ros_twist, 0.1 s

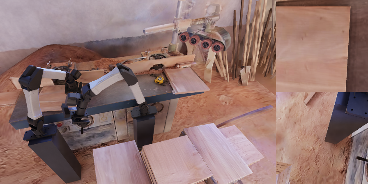R -51 65 103, -11 48 -87, 96 27 3, 74. L 304 152 21, 41 9 -91, -10 -98 -15, 74. Camera -708 -130 927, 70 -18 -69, -25 -97 0

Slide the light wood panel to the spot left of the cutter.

right_twist: {linear: {x: 0.000, y: 0.000, z: 0.000}, angular: {x: 0.00, y: 0.00, z: 0.00}}
right_gripper: {position: 0.073}
left_twist: {linear: {x: 0.018, y: 0.111, z: -0.001}, angular: {x: 0.01, y: 0.07, z: 0.00}}
left_gripper: {position: 0.073}
